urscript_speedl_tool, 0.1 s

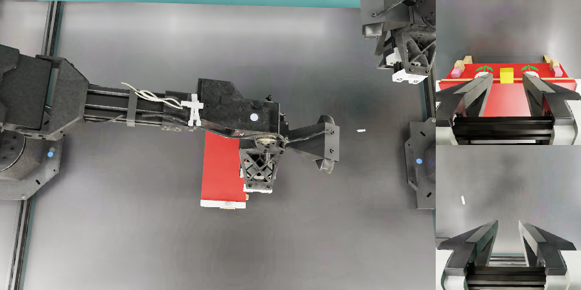R 296 659 337, -20 98 0, 3 0 100, 24. L 61 703 156, 1 100 0, -6 0 -100, 34. Camera 812, -1 97 25, 100 1 0

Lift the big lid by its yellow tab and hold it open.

speedl(in_tool([0.000, 0.000, 0.000, 0.00, 0.00, 0.00]), a=5) # right
rq_move(151) # right
speedl(in_tool([0.003, 0.002, 0.021, 0.00, 0.00, 0.00]), a=5) # left
rq_move(113) # left
